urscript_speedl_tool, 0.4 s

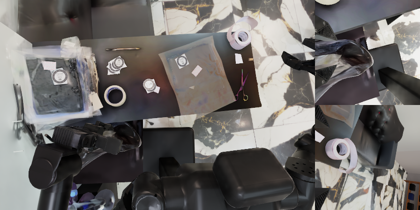R 593 663 295, -42 58 70, 86 0 51, 103. L -135 792 -67, 25 97 -6, -26 0 -97, 45. Camera 866, 9 99 8, 100 -9 0

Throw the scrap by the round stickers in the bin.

speedl(in_tool([0.000, 0.000, 0.000, 0.00, 0.00, 0.00]), a=5) # right
rq_move(0) # right
speedl(in_tool([0.027, -0.130, 0.001, 0.09, 0.18, 0.00]), a=5) # left
rq_move(140) # left
